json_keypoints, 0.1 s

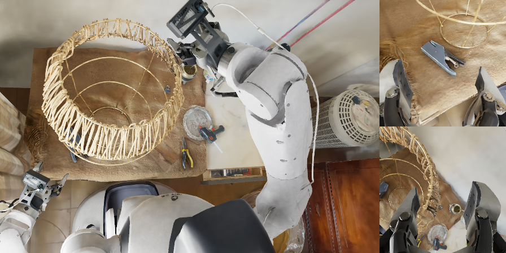R 488 40 718, 68 45 -58, 69 -67 28, 60. L 247 345 170, 82 -47 -33, -49 -87 0, 84. Camera 174 215 1265, 18 -31 -93, -7 -95 30
{"right": {"points": [406.9, -14.4, 787.7, 460.8, 66.4, 706.7, 515.5, 12.7, 728.9]}, "left": {"points": [148.3, 401.4, 210.0, 220.9, 300.1, 170.0, 272.4, 390.8, 169.9]}}

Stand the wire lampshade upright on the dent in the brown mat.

{"right": {"points": [407.0, -12.6, 786.4, 460.2, 68.2, 705.0, 515.3, 15.0, 727.2]}, "left": {"points": [148.2, 401.5, 210.1, 220.6, 299.9, 170.2, 272.5, 391.3, 170.0]}}
